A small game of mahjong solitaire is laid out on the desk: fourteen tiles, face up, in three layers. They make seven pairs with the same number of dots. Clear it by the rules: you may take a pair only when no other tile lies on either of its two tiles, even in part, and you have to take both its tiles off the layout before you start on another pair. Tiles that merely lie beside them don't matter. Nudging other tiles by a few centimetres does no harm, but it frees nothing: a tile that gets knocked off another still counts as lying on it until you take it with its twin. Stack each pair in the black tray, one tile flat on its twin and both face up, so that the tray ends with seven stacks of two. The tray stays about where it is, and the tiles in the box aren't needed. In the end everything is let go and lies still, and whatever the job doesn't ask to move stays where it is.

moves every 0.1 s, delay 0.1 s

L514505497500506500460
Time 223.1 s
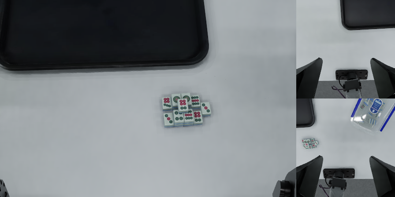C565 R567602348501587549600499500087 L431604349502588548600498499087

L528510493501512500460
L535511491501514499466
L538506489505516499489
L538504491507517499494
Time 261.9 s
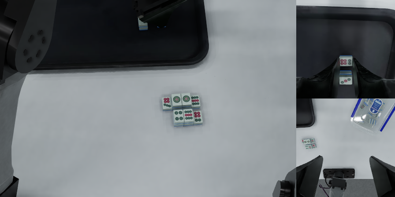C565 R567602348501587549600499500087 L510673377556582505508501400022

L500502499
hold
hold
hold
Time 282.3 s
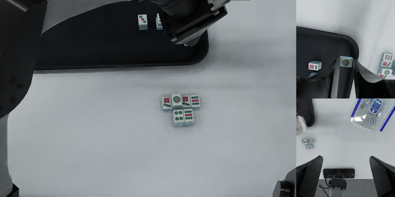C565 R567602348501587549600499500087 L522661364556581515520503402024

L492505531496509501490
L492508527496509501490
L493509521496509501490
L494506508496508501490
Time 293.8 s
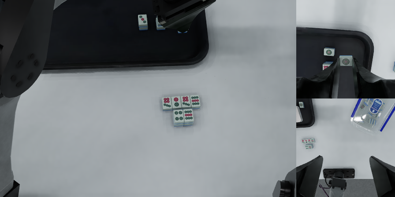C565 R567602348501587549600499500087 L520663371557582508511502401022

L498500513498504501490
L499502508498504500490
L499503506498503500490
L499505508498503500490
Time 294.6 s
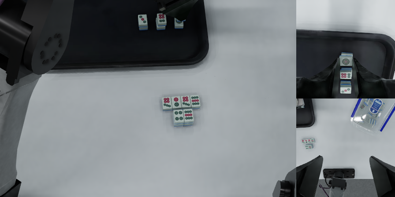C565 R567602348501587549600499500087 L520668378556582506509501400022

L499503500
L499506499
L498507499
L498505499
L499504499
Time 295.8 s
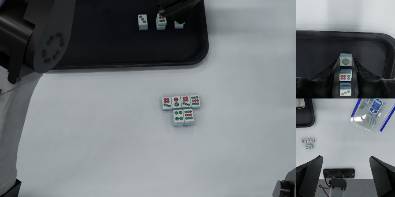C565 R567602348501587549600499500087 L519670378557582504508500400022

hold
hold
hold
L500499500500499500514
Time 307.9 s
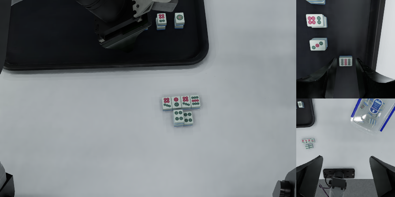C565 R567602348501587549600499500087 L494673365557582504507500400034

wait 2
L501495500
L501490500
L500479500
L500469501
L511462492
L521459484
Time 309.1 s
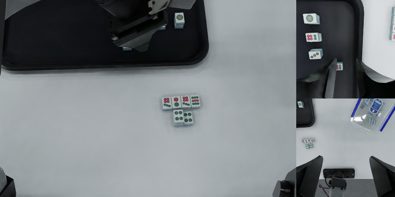C565 R567602348501587549600499500087 L503664357559581502504499400034

L518488478501495502500
L521487484503494500500
L524486484505494500500
L530487478505495499500
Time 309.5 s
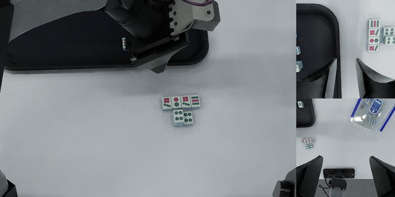C565 R567602348501587549600499500087 L510665348556583499504495400034

L526485484506496499500
L525487487506495498500
L524489489506494498500
L524490488506494498500
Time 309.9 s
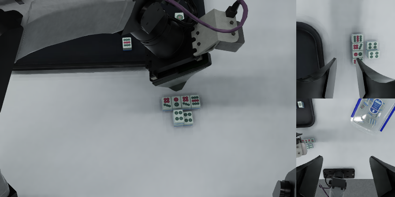C565 R567602348501587549600499500087 L517667340555583498504495400034

L520488491506495497500
L517489496506495497500
L514491500506494497500
L515492500506495497500
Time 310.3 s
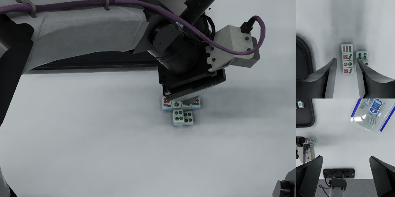C565 R567602348501587549600499500087 L522668335555584499504496400034

L515493497505496497500
L512492500505496497500
L509495503505496498500
L507497505505496498500
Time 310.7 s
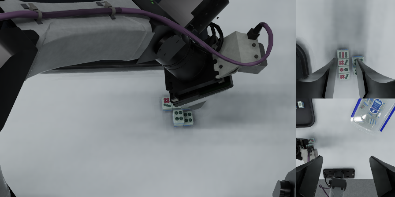C565 R567602348501587549600499500087 L525669333556583500505497400034

L506499505505497498500
L506502505504497498500
L506502505504497499500
L506500505504497499500
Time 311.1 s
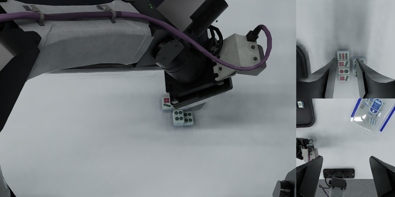C565 R567602348501587549600499500087 L525670333556583501505498400034

L506499504503497499500
L505498503503497499500
L505498504503497499500
L504498503503497500500
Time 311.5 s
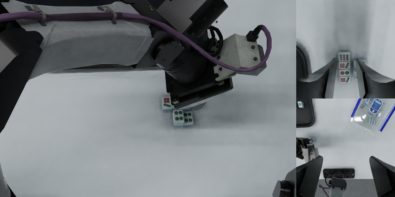C565 R567602348501587549600499500087 L525671334557582502505498400034

L505497503503497500500
L504497503503498500500
L503498503
L502498503
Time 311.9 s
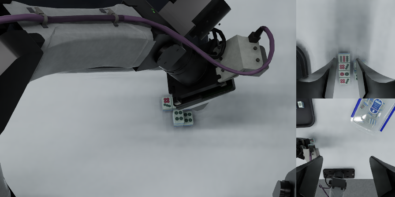C565 R567602348501587549600499500087 L526671334556582504507500400034

L501498502
L501498501
L501498500
L501498500
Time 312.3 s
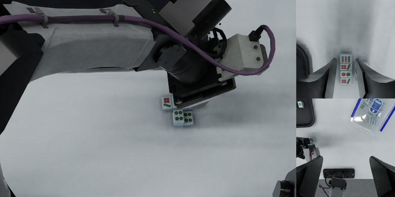C565 R567602348501587549600499500087 L526670335556582505508501400034

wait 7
L501502500
L501505500
L500506500
L500509500
L499513499
L498516498
L497517497
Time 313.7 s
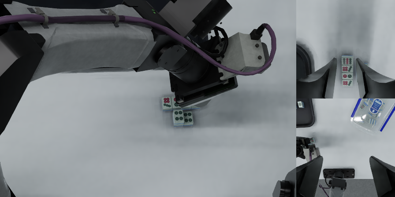C565 R567602348501587549600499500087 L527671335558581506508502400034

L496514497
L497511497
L496510497
L496510497
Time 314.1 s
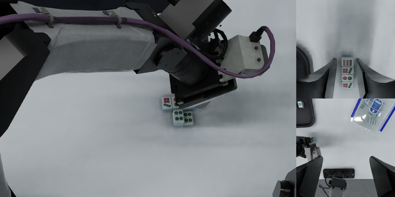C565 R567602348501587549600499500087 L527672335558581506508502400034

L496510497
L496509497
L498506498
L499502499
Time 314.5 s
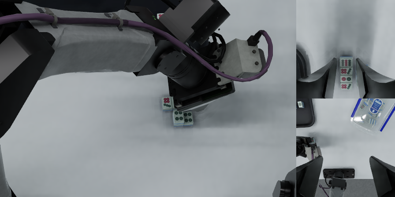C565 R567602348501587549600499500087 L526674335556582505508501400034

hold
hold
hold
L500500500499500500478
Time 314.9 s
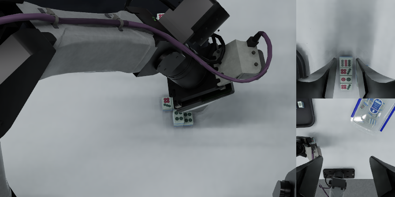C565 R567602348501587549600499500087 L526674335557582505508501400034

L500500500499500500478
L500500500500500500486
L500499500500500500491
L500500500499500500491
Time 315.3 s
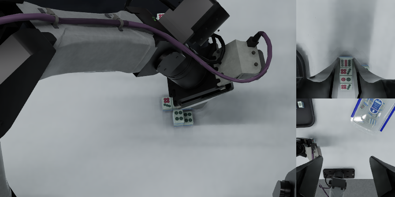C565 R567602348501587549600499500087 L526674335557582505508501400022

L500500500500500500491
L502495500
L503491500
L505480501
L507469501
L497464510
L484464517
L473467520
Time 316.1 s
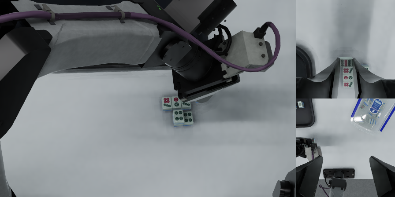C565 R567602348501587549600499500087 L527669336556583504507500400022

L467469527
L467471528
L467474528501503498490
L477477518501503498490
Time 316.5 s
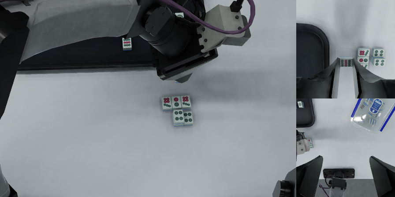C565 R567602348501587549600499500087 L516666346555583505511499401022

L477480518502504498490
L475483519502504498490
L470485524501504498490
L476486521
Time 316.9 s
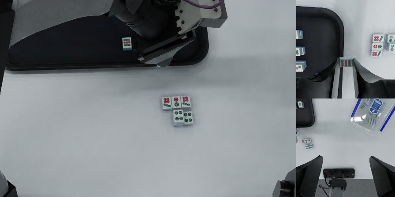C565 R567602348501587549600499500087 L508664353556583506510500401022

L477492520501503499490
L478500516499504500490
L477504516498504500490
L481501513
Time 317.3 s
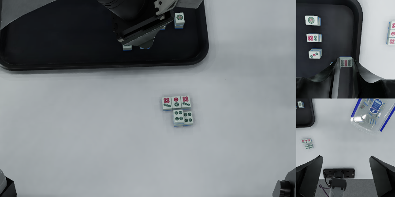C565 R567602348501587549600499500087 L500664361557582507510502400022

L486501509
L491502506
L491504506
L490504507
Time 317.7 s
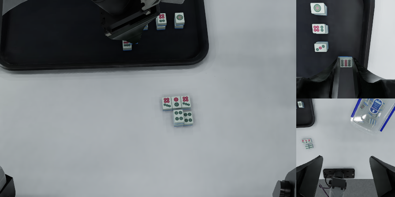C565 R567602348501587549600499500087 L497667364557582506508501400022

L493500506
L497499503
L499500502
L499502502
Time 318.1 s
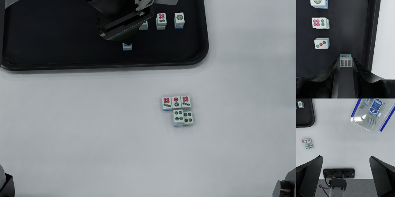C565 R567602348501587549600499500087 L495668365557582505508501400022

L499505501
L499506501
L499504501
L498503500
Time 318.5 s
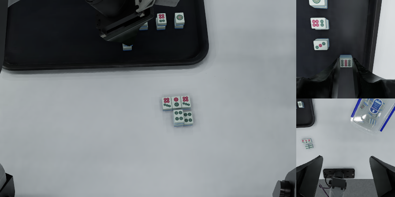C565 R567602348501587549600499500087 L495670365557582505507501400022

L498502499
L497502498
L497502498
L497502498
L498502498
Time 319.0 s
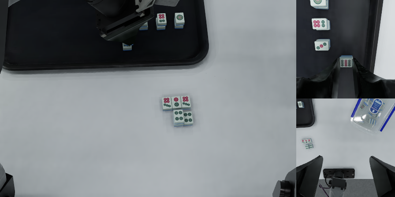C565 R567602348501587549600499500087 L495670365557582505507501400022

L499502498
L499501498
hold
hold
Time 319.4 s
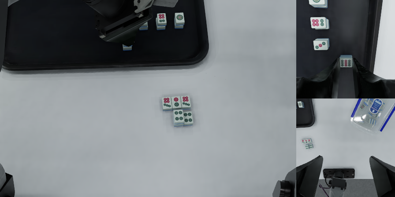C565 R567602348501587549600499500087 L495670365558581505507501400022

hold
L500500499499499501514
L500500499499499501514
L500500499499499501511
hold
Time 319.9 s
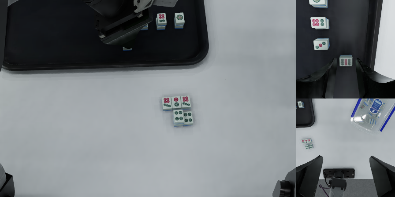C565 R567602348501587549600499500087 L495670365558582505507501400034

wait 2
L500495501
L500490501
L501481499
L502471498
L509468487
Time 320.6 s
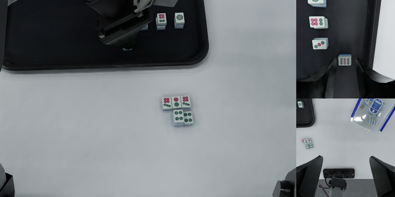C565 R567602348501587549600499500087 L495669365557582503507499400034

L515467475
L519468468
L520475462
L518483461
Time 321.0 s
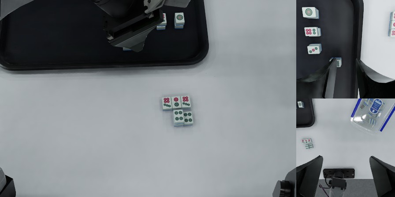C565 R567602348501587549600499500087 L501662357558581502506499400034

L518489462502497501500
L521490465504497500500
L523488469506497498500
L524489472507496497500
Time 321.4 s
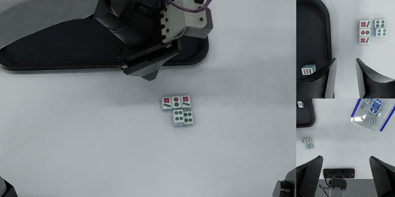C565 R567602348501587549600499500087 L506663341555584498504495400034

L525490473507496497500
L524492477507495497500
L522492482506495496500
L515490493506495496500
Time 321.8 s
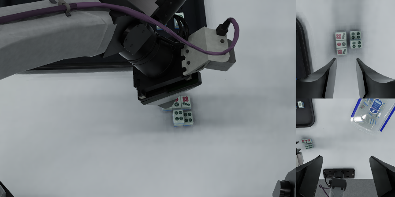C565 R567602348501587549600499500087 L513665328553584498504495400034

L513490498507495495500
L513491499507496495500
L513493496507497495500
L513492496507498495500
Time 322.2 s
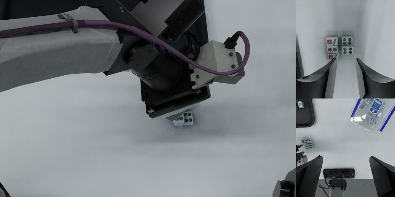C565 R567602348501587549600499500087 L515667325553585499506495400034

L511490501507497495500
L509490505507497495500
L508492507507498495500
L507495507506498495500
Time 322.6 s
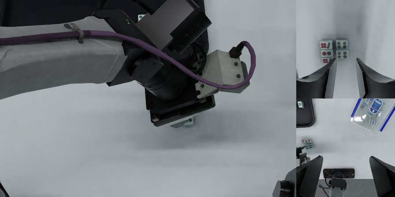C565 R567602348501587549600499500087 L516668324553585500507496400034

L507497506506499495500
L507497506506499495500
L507495506506499496500
L507493506505499496500
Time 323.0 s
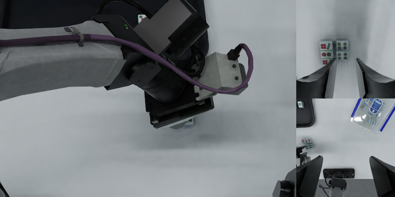C565 R567602348501587549600499500087 L516669324554584501507496400034

L507492506505499496500
L506492506505499496500
L506492506505499496500
L505493505504499497500
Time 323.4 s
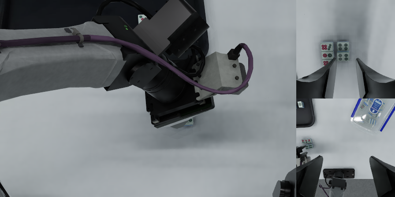C565 R567602348501587549600499500087 L517669325555583502507498400034

L504493503504499498500
L503493502503500498500
L502495501
L500498501
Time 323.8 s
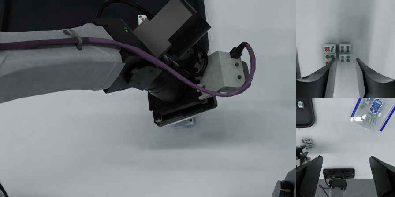C565 R567602348501587549600499500087 L518667326557582505508501400034

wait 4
L499504500
L499507500
L499508501
L500509502
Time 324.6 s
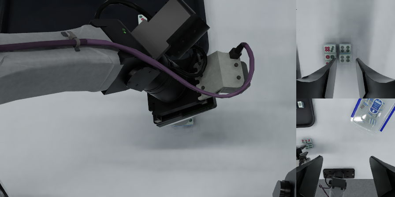C565 R567602348501587549600499500087 L517668325557582505508501400034

L501510502
L501512501
L501512501
L500510501
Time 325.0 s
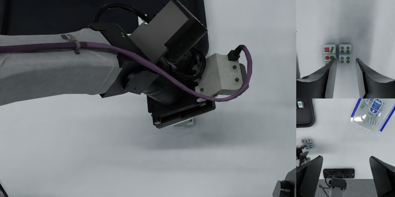C565 R567602348501587549600499500087 L518669326558581506508502400034

L500509501
L500509500
L499510500
L499509500
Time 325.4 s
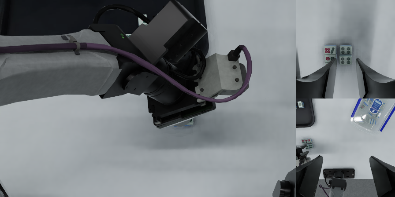C565 R567602348501587549600499500087 L518670326558581506508502400034

L499508500
L500505499
hold
hold
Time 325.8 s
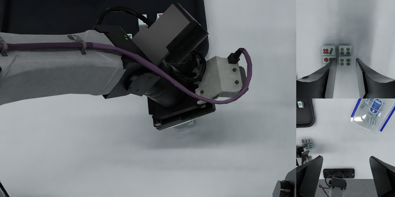C565 R567602348501587549600499500087 L518672326557582505508501400034

hold
hold
L500500500500500500478
L500500500500500500478
L500500500500500500486
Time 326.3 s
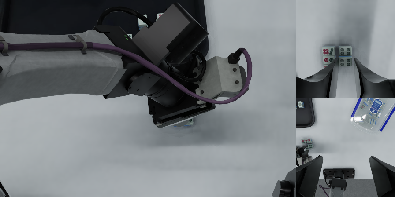C565 R567602348501587549600499500087 L518672326557582505508501400022

L500500500500500500491
L500500500500500500491
L500500500500500500491
L500495500
L500491500
L498483505
L495475510
L491470523
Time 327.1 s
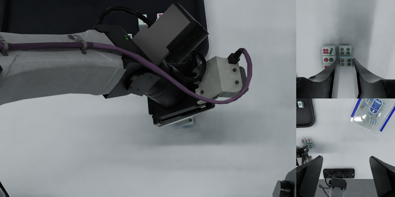C565 R567602348501587549600499500087 L517671326556583505508501400022

L488468533
L487471532
L485479531498502500490
L484487529496504501490
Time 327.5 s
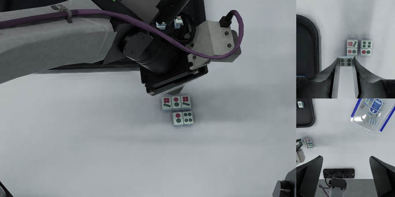C565 R567602348501587549600499500087 L514662339558581510511504401022

L483492531496504501490
L483494532496504501490
L484495532497504500490
L485496532497504500490
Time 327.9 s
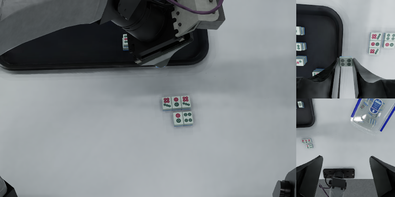C565 R567602348501587549600499500087 L508662353556582509511503401022

L485501530497504500490
L487504526496504499490
L490506521496504499490
L494502510496504499490
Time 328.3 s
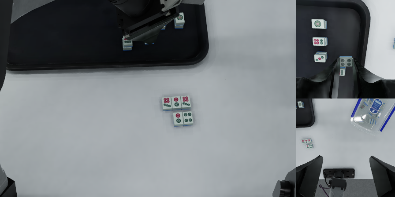C565 R567602348501587549600499500087 L504665365556582509511504401022

L498504503497503499490
L500506498497503498490
L500508499497502498490
L499511498496501499490
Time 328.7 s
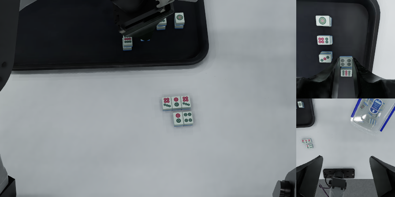C565 R567602348501587549600499500087 L503668366556583507508503400022

L500508499497501499490
L500507498
L500507498
L500509497
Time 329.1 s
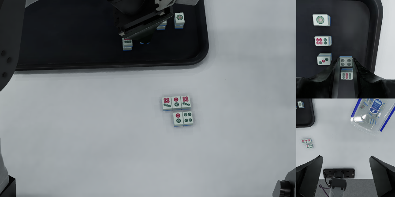C565 R567602348501587549600499500087 L503670366556583506508502400022

L500511497498500498490
L500511497497500498490
L501507498498500498490
L501503498
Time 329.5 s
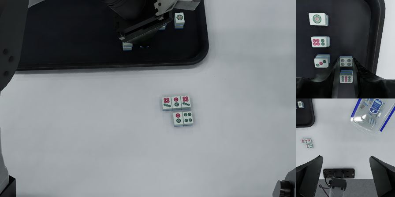C565 R567602348501587549600499500087 L503673366556583506508502400022

L500501498
L500500497497500498490
L500500497497500498490
L500500497497500498490
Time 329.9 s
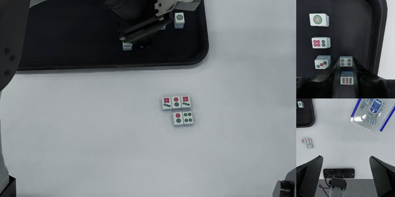C565 R567602348501587549600499500087 L503673366557582506508502400022

L500500497
L500501497
L500501497
L499501497
